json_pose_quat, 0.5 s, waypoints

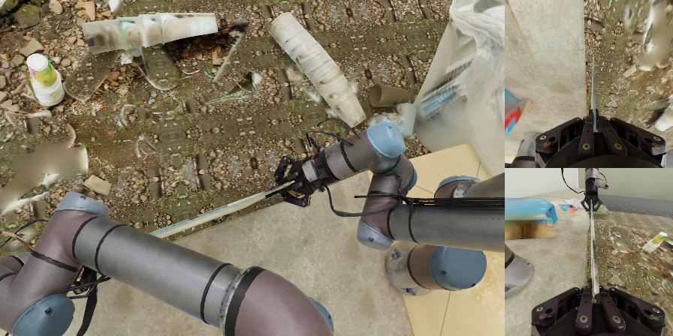R 296 138 295, 0 71 -71, 100 4 5, 6. L 281 553 292, 6 -51 -86, 100 4 5, 6. Camera 160 386 1232, 21 -23 -95, -33 -93 15
{"right": {"position": [0.296, 0.138, 0.295], "rotation": [0.261, -0.633, -0.674, -0.279], "gripper": 0.006}, "left": {"position": [0.281, 0.553, 0.292], "rotation": [0.205, 0.673, 0.691, -0.165], "gripper": 0.006}}

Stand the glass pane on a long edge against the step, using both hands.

{"right": {"position": [0.277, 0.137, 0.265], "rotation": [0.230, -0.621, -0.683, -0.308], "gripper": 0.000}, "left": {"position": [0.263, 0.552, 0.263], "rotation": [0.233, 0.680, 0.682, -0.133], "gripper": 0.000}}
